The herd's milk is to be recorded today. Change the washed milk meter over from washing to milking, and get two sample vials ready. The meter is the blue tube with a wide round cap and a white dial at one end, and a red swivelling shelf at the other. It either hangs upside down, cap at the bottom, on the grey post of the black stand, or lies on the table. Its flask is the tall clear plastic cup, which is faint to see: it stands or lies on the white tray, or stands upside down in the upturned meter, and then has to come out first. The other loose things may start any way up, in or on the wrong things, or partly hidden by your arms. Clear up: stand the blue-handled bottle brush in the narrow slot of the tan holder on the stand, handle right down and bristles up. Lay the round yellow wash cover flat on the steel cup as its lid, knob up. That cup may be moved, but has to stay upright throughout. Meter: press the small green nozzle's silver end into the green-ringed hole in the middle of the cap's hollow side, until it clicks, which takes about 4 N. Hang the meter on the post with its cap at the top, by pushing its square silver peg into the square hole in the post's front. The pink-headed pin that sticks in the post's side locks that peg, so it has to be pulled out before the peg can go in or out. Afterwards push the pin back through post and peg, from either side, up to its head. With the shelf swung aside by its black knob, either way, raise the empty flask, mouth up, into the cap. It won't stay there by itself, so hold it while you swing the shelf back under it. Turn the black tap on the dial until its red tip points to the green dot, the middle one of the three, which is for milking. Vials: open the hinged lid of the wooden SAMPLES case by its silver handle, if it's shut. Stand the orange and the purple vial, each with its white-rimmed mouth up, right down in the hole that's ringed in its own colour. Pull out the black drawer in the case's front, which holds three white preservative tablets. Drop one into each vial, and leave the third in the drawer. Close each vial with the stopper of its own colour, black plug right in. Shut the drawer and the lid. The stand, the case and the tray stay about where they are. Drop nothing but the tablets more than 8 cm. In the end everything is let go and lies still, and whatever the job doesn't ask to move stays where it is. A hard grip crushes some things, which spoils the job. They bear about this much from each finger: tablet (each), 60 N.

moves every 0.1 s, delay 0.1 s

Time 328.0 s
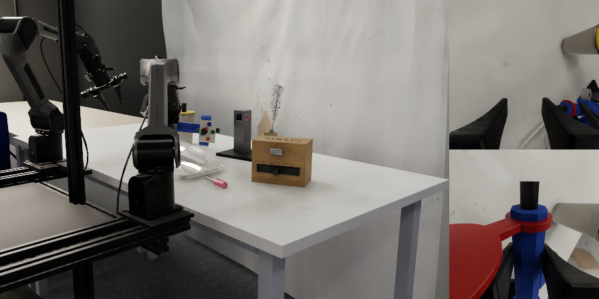C512 R457564644505580560507440580032 L406545650535589529589459521044

R476525494489484489490
R483520494491488492490
R488518495493491494490
R491516495494493495490
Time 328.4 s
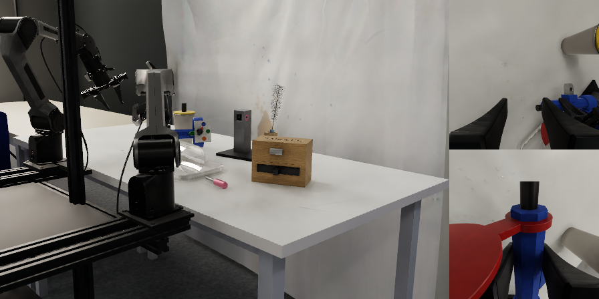C512 R448571643503585553487448584032 L406545650535589529589459521044

R494516496495494496490
R496514496495495496490
R498512496496497497490
R499511496497498498490
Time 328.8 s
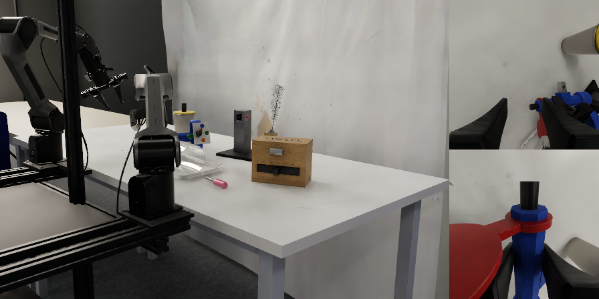C512 R446575643503586550481451585032 L406545650535589529589459521044

R499512497498499499490
R500513497
R501514497
R501511498
